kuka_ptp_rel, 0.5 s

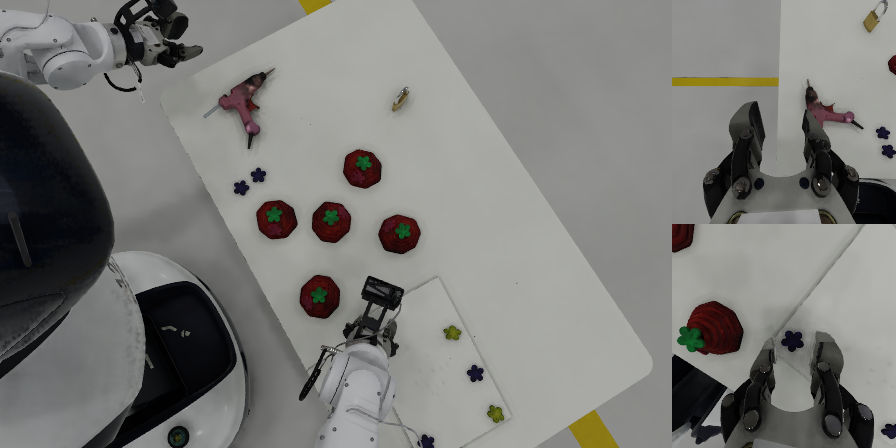R joints -52 -36 34 -104 -40 9 50, 377 -200 34, 34 26 -90, 60 -80 0, 45. L joints 127 -30 -104 -117 29 15 -6, 356 434 152, 82 2 -58, 2 -100 0, 55. Camera 306 -177 1107, 10 17 -98, 86 -52 0

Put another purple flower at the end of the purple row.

R: PTP_REL {A1 -0.28, A2 -0.78, A3 -0.44, A4 1.45, A5 -0.56, A6 -0.38, A7 -1.04}
R: GRIP(45.8)
L: GRIP(55.6)
